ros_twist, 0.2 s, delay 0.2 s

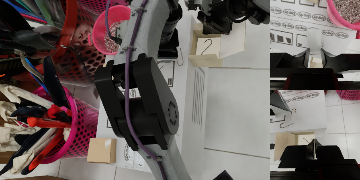R 366 -105 -28, 59 62 -51, 67 -73 -12, 2. L 370 22 38, 26 49 -83, 83 -56 -7, 42. Camera 0 5 697, 46 20 -86, -55 -70 -46

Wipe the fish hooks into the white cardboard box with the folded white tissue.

right_twist: {linear: {x: 0.000, y: 0.000, z: 0.000}, angular: {x: 0.00, y: 0.00, z: 0.00}}
right_gripper: {position: 0.000}
left_twist: {linear: {x: 0.012, y: 0.013, z: -0.012}, angular: {x: 0.05, y: -0.01, z: 0.05}}
left_gripper: {position: 0.000}
